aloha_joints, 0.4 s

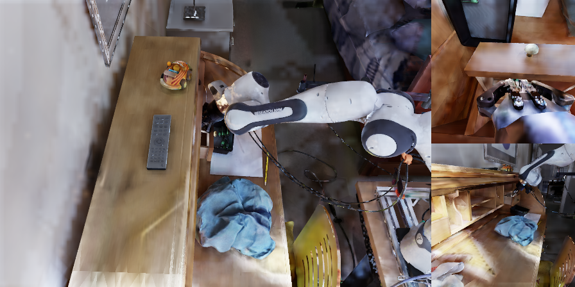R joints -35 49 9 -75 25 160 -54, 784 -407 201, 64 -7 -77, 0 100 -9, 9. Camera 701 466 1209, 0 -62 -79, -100 -2 1
[-0.617, 0.859, 0.166, -1.310, 0.445, 2.793, -0.935, 0.10]

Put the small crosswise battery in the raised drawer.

[-0.617, 0.859, 0.166, -1.310, 0.445, 2.793, -0.935, 0.25]
